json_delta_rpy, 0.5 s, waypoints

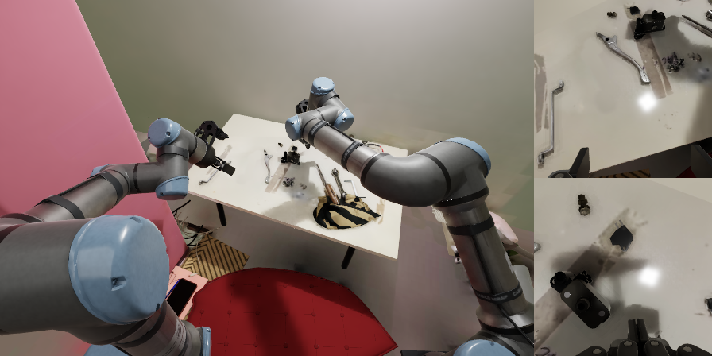R 822 -92 104, 15 7 -99, 36 -93 -1, 4. L 572 222 223, 45 -32 -84, -57 -82 0, 87. Camera -103 42 911, 67 3 -74, 3 -100 -2

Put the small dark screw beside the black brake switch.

{"right": {"position": {"x": 70.0, "y": -7.9, "z": -70.7}, "rotation": {"roll": 1.2, "pitch": -3.1, "yaw": 0.5}, "grip": 0.00}}
